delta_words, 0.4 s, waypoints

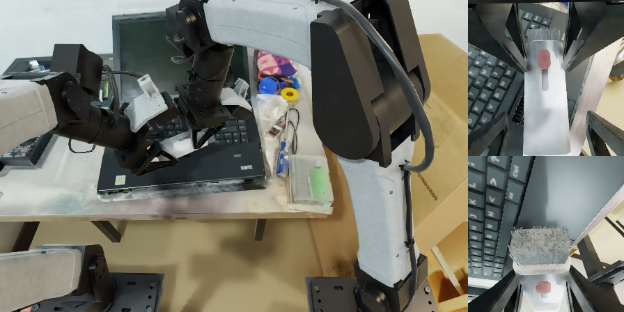R -81 453 363, -28 94 -18, 47 -3 -88, 40. L -134 447 333, 57 77 29, 47 -2 -88, 71. Camera 570, 0 82 57, 100 0 0

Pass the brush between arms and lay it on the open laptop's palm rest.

R left 2 up 3 away 1 tipleft 1 close 7 L left 2 down 1 away 1 tipleft 1 open 2
